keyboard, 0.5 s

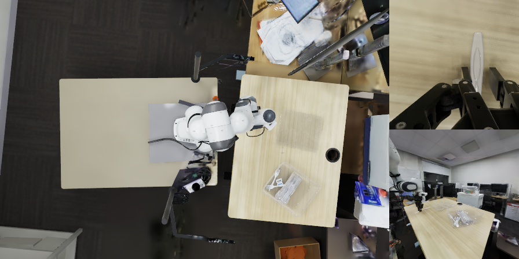R 423 2008 69, 1 100 1, -6 -1 100, 28. Camera 2023, 2 100 0, 100 -2 0

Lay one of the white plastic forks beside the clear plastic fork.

> d2 r27 s4 e3 z4
